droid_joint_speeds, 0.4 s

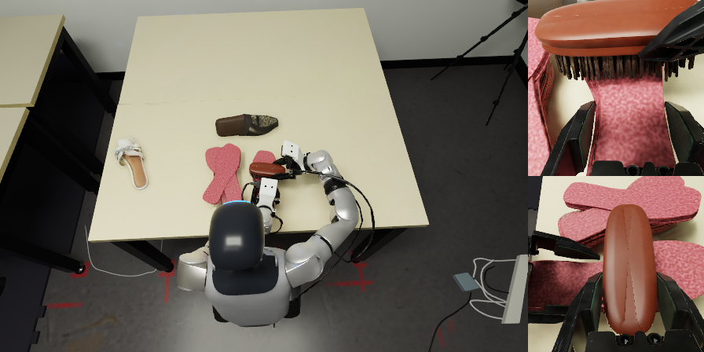R joints -70 -60 52 28 54 9 69, 341 -89 132, 14 85 -50, 99 -17 -2, 43. L joints -45 -3 -43 -17 -59 56 86, 299 -64 86, 87 -11 -48, -18 -98 -10, 59. Camera -139 -43 1031, 46 -1 -89, -5 -100 -1

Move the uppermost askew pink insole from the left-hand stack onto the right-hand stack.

[0.06, 0.05, 0.02, 0.04, -0.03, -0.08, -0.03, 1.00, 0.00, -0.01, -0.02, 0.04, 0.01, 0.03, 0.01, 0.45]
